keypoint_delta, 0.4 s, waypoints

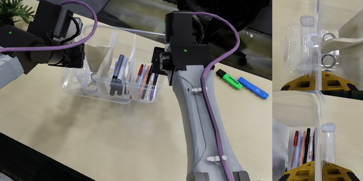R 89 520 369, -1 83 57, 98 12 -16, 4. L -175 515 392, 13 82 55, 99 -5 -17, 3. Camera 727, 0 88 47, 100 0 0

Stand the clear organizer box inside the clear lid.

R446515530517506494508503494 L447517530504504493513504493
